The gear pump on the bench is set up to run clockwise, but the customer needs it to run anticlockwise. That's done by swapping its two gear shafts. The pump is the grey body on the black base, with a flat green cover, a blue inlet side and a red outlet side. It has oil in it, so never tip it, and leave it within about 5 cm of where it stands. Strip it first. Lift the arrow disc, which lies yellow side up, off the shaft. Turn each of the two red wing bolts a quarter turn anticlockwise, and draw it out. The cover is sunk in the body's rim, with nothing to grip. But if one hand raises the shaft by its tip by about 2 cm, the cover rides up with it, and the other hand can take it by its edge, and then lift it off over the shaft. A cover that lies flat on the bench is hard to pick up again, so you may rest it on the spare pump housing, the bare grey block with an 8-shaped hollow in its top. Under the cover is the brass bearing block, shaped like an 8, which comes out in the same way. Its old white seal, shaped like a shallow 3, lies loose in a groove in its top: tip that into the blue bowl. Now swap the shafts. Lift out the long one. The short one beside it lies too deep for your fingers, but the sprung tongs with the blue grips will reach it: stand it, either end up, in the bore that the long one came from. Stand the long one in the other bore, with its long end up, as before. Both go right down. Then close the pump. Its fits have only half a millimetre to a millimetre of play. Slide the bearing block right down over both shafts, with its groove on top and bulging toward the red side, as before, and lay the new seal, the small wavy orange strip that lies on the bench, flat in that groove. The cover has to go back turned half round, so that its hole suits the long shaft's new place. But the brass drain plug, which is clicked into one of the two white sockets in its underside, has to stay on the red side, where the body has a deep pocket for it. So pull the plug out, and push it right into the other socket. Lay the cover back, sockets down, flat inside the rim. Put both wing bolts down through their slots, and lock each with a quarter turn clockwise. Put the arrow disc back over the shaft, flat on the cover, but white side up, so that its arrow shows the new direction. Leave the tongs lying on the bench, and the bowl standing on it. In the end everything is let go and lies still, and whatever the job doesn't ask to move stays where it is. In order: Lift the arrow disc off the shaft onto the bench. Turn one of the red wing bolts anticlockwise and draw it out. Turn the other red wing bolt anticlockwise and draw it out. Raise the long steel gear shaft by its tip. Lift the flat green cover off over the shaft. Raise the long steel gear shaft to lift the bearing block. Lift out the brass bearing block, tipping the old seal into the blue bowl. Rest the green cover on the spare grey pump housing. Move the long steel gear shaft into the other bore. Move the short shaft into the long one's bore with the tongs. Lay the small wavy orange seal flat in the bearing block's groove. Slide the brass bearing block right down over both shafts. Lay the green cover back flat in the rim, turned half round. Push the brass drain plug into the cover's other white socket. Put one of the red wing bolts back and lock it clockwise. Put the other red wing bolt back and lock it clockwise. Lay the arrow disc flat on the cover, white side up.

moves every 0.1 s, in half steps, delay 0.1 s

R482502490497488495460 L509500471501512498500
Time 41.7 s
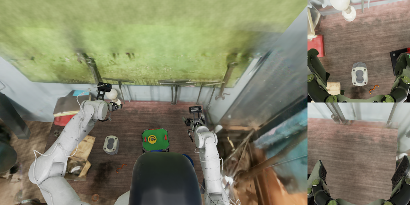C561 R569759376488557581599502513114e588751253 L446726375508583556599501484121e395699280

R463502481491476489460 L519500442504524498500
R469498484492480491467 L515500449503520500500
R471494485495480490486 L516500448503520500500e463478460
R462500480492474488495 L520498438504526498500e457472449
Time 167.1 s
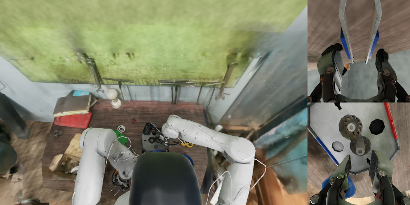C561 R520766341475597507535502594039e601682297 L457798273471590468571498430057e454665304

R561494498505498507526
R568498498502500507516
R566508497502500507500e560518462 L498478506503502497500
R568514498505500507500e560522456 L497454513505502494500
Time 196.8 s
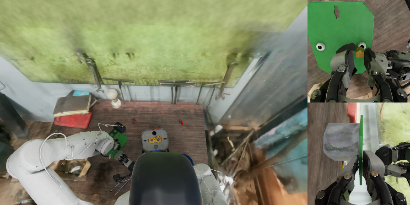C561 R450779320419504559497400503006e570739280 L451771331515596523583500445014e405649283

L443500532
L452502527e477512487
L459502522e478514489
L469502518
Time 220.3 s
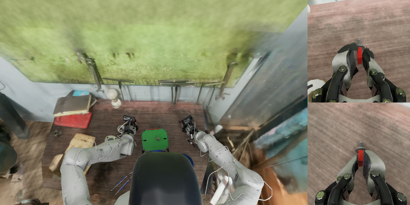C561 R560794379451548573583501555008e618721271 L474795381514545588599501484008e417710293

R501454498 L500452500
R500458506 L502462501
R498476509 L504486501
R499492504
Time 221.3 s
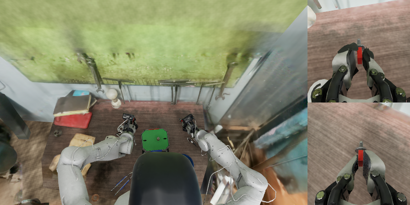C561 R560788379452549573583501555008e620718270 L473789381514545588599501484008e414705293

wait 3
R502492491495496493493 L506476487492510509492
R505484486489490488493 L515452474484520518493
R505476486489486485493 L515430476483524522493
R505474486489486485493 L515432476483524522492
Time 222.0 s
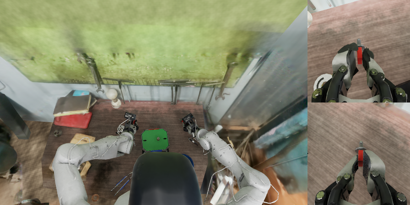C561 R561786376451557566580499560008e622715270 L477783375518557580596509472008e412695295

R505476486488486484493 L515438476483524522492
R505476486488488484493 L515446474483524522493
R505474486489488485493 L515452476484524521493
R503476484488486487493 L517458478484522521493
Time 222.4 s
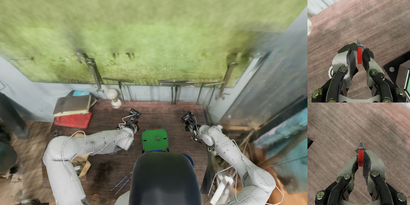C561 R562781373453568556574496567008e624710271 L480773369521571567587518454008e413678297

R505476486486488485493 L514464478484522521493
R505476486488488484493 L517464475484524521493
R502476486489486485493 L514466475483522522493
R503476487489486485493 L517468478483522522493
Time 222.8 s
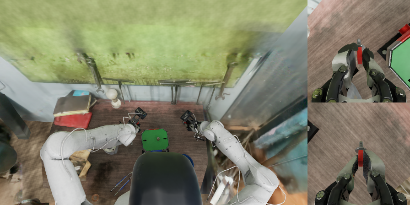C561 R564777369456579544567495574008e624706273 L483767362519583553575523438008e417666298

R502476486489488485493 L517472478484524521493
R501476487488488487493 L513472479484522521493e527468503
R499478486486486485493 L511474478483522522493
R502476489488486484493 L518474479483522520493
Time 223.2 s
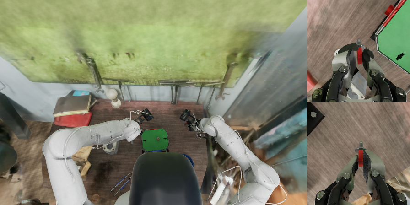C561 R565772366462587532559496581008e623702276 L486763355513592537559523423008e424659299

R502476486488486484493 L518476479483522520493
R503478487489488485493 L517478480483522520493
R503478487488488487493 L517480480484522521492
R505478486486488485493 L516484482486520519493
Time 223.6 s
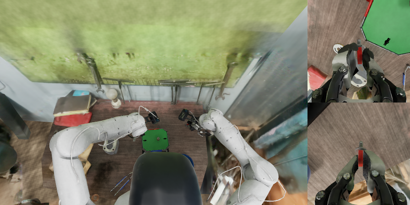C561 R566768362469593520551498586008e621699280 L489759349503597522542519411008e433655300

R503478487488488484493 L518490479483520520493
R503478487488486484493 L518494476482522521493
R500486494494492492493 L520502475482524521493
R496496502 L518508476482522521493
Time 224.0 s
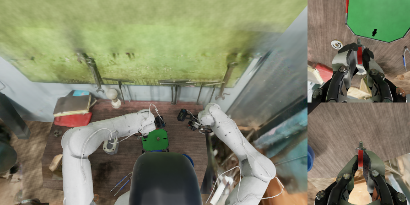C561 R567763360477597511544500590008e618696283 L493758343490599509524511403008e443655301

L512506486489512512493
L511506491492510509493
L506508487489514512493
Re499482504 L512510486489514512493
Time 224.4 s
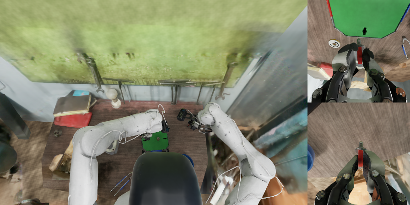C561 R567763360477597511544500590008e618695284 L495760340481598502513504401008e450658302

Re499480504 L508506491493508508493
L504508498
L500510503
L499512504
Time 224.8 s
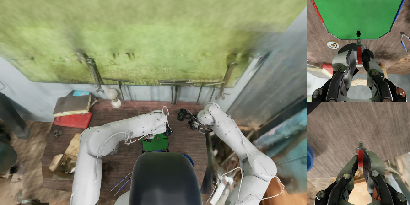C561 R567764360477597511544500590008e618694284 L496761338478597499509501400008e454660302

L497512503e513498498
L497512503e515498498
L495504506
Re500484503 L498500506
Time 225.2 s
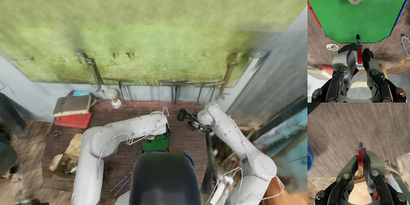C561 R567764360477597511544500590008e618693284 L496764338478597499509501400008e456660302

Re500486503 L499498504
R504498501 L499498504
L499498504
L499498504
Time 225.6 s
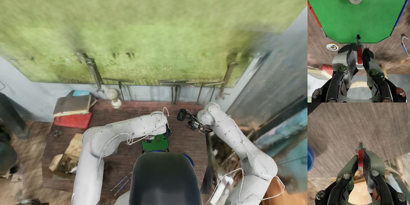C561 R567764360477597511544500590008e618692284 L496764338478597499509501400008e456660302

L499500504
hold
hold
hold
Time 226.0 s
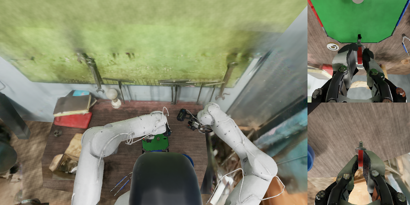C561 R567764360477597511544500590008e618692284 L496764339478597499509502400008e456660302

hold
L497504500497500503493
L496510499496500505493
L497514497495500503493
L497510497
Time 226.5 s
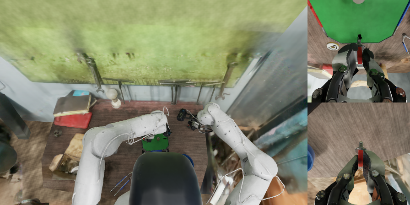C561 R567764360477597511544500590008e618692284 L496765339476597497509499400008e457661303

L498504499
L498504499
L498506499
L500506500
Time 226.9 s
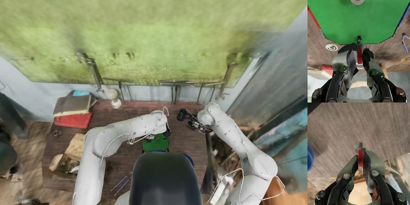C561 R567764360477597511544500590008e618692284 L495766339476597497509499400008e458662303

L502506501e511496496
L500506500e510496498
L497502500
L499504502
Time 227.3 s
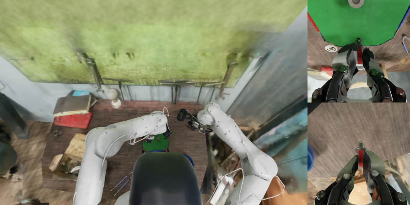C561 R567764360477597511544500590008e618692284 L496767338476597496509499400008e459662303

L502504501
L500506500
L500508500
L499512502
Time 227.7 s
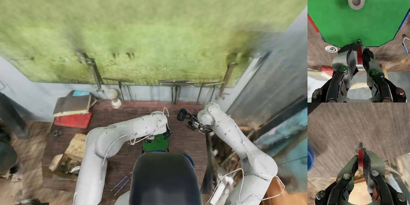C561 R567764360477597511544500590008e618692284 L495768338476597497509499400008e459663303

L500514500
L500510500
L500510500
L500512500
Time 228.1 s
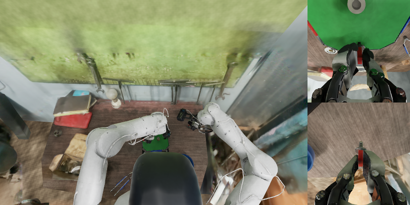C561 R567764360477597511544500590008e618692284 L495770339476597497509499400008e459664303

L500512500
L500506500
L500504500
L500504500
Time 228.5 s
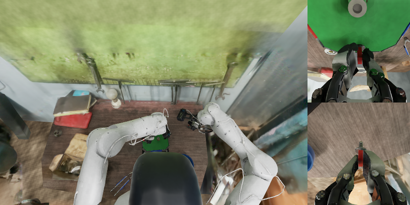C561 R567764360477597511544500590008e618692284 L496771339475597497506499400008e460664303

L498504499
L498504499
L498504499
L498504499
L498504499
L498502499
L501500498
L500500497500516500493
L500500497500534500493
L500500497500538500493
L500500497500536500493
L500500497500538500493
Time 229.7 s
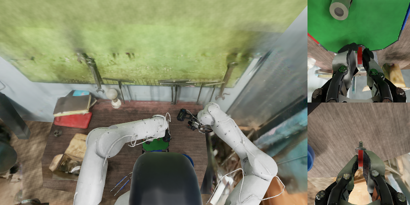C561 R567764360477597511544500590008e618692284 L496771339475597504482499402008e459663303

L500500497500538500493e479498503
L500500497498536499493e475500504
L500502497500536497493
L500500497500536497493
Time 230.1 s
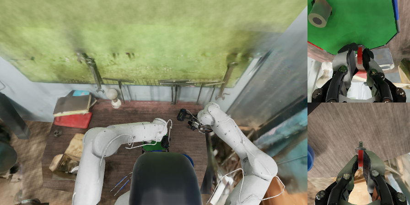C561 R567764360477597511544500590008e618692284 L496771339477597511455499411008e456662303

L500500497498536499493
L500500497500536500493
L500500497500538500493
L500500497498538499493
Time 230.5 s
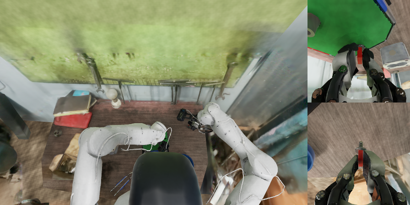C561 R567764360477597511544500590008e618692284 L496771339481597516431499427008e452661303

L500500497500536497493
L500500497500536497493
L500500497500536500493e494482495
L500500497500536500493e502474491
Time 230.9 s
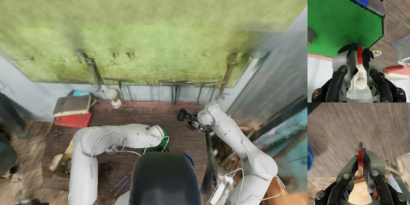C561 R567764360477597511544500590008e618692284 L496771338487597520414499449008e447660303

L498500499500538500493
L498500499498536499493
L498500499500536497493e504472490
L498500499501536498493e516462485
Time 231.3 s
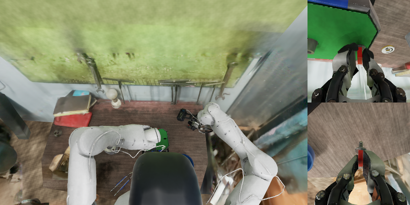C561 R567764360477597511544500590008e618692284 L496771338494597523403500475008e446656302

L498500499502538501493
L498500499500522500493
hold
L500500500500500500516
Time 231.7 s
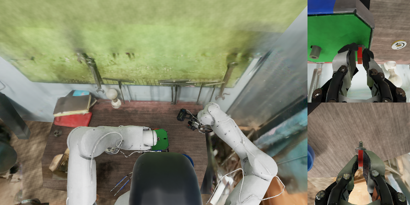C561 R567764360477597511544500590008e618692284 L496771338497597524400499492008e448652300

L500500500500500500516
L500500500500500500512
hold
hold
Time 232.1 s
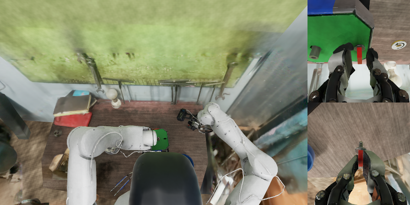C561 R567764360477597511544500590008e618692284 L496771338497597524400499491022e447651300

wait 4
L501468498
L501436498
L502450504e504456477
L502482504e512476486
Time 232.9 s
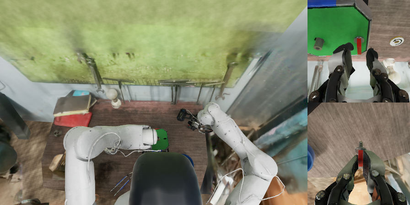C561 R567764360477597511544500590008e618692284 L496763338498597524400500491022e447647298

L496498502
hold
hold
hold
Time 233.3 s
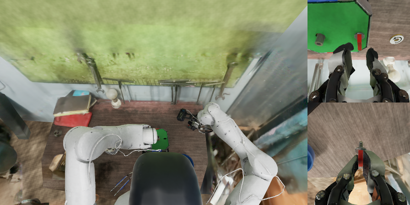C561 R567764360477597511544500590008e618692284 L496763338497597524400499491022e448645297

L488500508498484496540
L477500514497468492540
L470500522497462492538
L470500522497462492520e494496498
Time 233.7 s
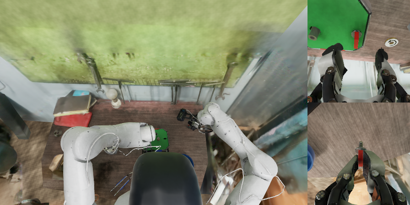C561 R567764360477597511544500590008e618692284 L493763340498598522404503473065e446646297

L476502519497470492509e502492494
L477498520500478497500
L481500515498478496500
Re497488503 L481502515500478494500
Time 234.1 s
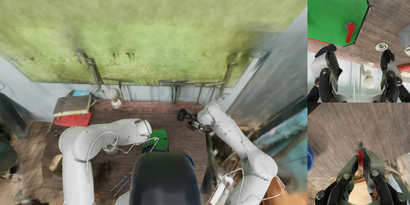C561 R567764360477597511544500590008e618691284 L488763343498598519411507455074e444645297

Re497486503 L477506517498474493500
L477508517495470493500e496504502
L473510522497466492500e496504502
L472510520498466493500
